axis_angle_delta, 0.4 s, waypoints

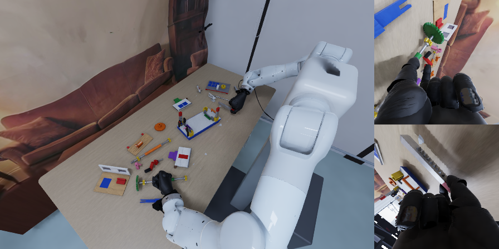R 320 -273 25, -2 2 -100, -17 -99 -1, 11, tips 14 -138 184, 9 -158 186, -6 -136 119, 4 -135 105, 26 -135 103. L 386 423 61, 51 -1 -86, 63 -67 38, 25, tips 16 135 191, 19 171 188, -2 143 106, 14 142 90, 39 133 86. Camera 75 610 843, 39 -54 -75, -81 -59 0

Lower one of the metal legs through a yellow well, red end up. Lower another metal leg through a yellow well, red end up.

right position: 3.3 2.3 5.8; rotation: 0.68 0.41 -0.61 24.2; gripper: 0.0
left gripper: 2.8; thumb: 0.1 0.0 0.0
